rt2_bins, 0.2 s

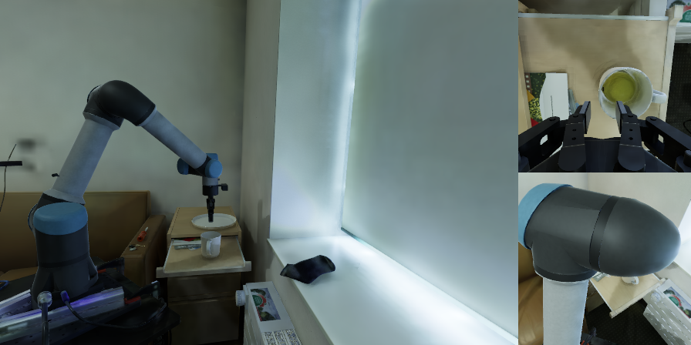R 588 48 152, -5 -6 -100, -65 -76 8, 31. Camera -222 -850 523, 79 60 -13, 61 -79 2

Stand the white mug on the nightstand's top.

0 129 128 101 128 128 128 163
